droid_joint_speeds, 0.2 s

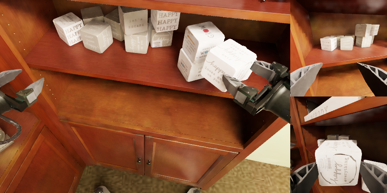R joints -98 -29 133 -140 91 49 2, 383 -181 434, 79 60 -10, 61 -80 0, 75. L joints 122 -36 -146 -124 -69 39 -22, 426 340 361, 90 -40 -17, -40 -92 0, 83. Camera 69 20 752, 60 1 -80, 1 -100 0

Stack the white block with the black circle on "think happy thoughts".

[-0.32, 0.04, 0.34, 0.06, 0.03, -0.06, -0.25, 0.28, 0.00, 0.00, 0.00, 0.00, 0.00, 0.00, 0.00, 0.00]
